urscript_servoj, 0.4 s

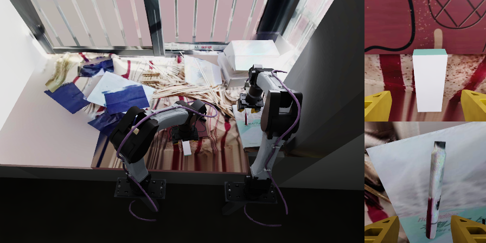R joints -2 115 88 -63 0 1, 376 -245 70, 0 0 -100, -6 -100 0, 44. L joints -40 95 58 -52 0 -51, 211 50 51, 1 -1 -100, 19 -98 1, 62. Camera -198 45 907, 51 2 -86, 4 -100 0
servoj([-0.0420, 2.0081, 1.5379, -1.1020, -0.0017, 0.0207]) # right
rq_move(134) # right
servoj([-0.7049, 1.6628, 1.0148, -0.9135, 0.0035, -0.8969]) # left
rq_move(85) # left

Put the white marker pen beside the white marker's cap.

servoj([-0.0602, 2.0361, 1.5391, -1.0762, 0.0050, 0.0462]) # right
rq_move(133) # right
servoj([-0.7119, 1.6880, 0.9904, -0.8683, 0.0005, -0.9026]) # left
